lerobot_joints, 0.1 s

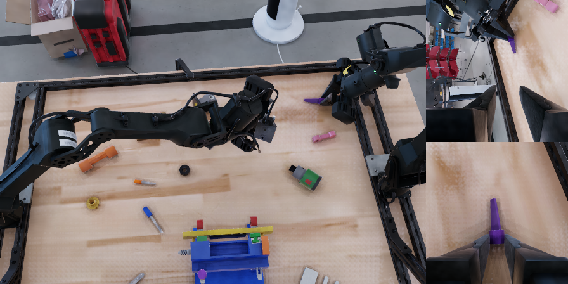R joints -84 93 37 -20 -29 116, 261 -349 17, 16 50 -85, 96 -29 0, 16. L joints 11 140 110 -2 -25 63, 194 -169 118, 56 -68 -48, -46 23 -86, 25. Camera -271 -10 904, 44 -3 -90, -8 -100 -1
{"right_j1.pos": -84.4, "right_j2.pos": 93.1, "right_j3.pos": 36.6, "right_j4.pos": -20.1, "right_j5.pos": -28.8, "right_j6.pos": 115.9, "right_grip.pos": 20, "left_j1.pos": 10.5, "left_j2.pos": 140.2, "left_j3.pos": 109.8, "left_j4.pos": -1.6, "left_j5.pos": -24.6, "left_j6.pos": 63.3, "left_grip.pos": 32}

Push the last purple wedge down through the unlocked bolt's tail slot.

{"right_j1.pos": -84.4, "right_j2.pos": 93.1, "right_j3.pos": 36.5, "right_j4.pos": -20.0, "right_j5.pos": -28.8, "right_j6.pos": 115.9, "right_grip.pos": 0, "left_j1.pos": 10.5, "left_j2.pos": 140.2, "left_j3.pos": 109.8, "left_j4.pos": -1.6, "left_j5.pos": -24.6, "left_j6.pos": 63.3, "left_grip.pos": 30}
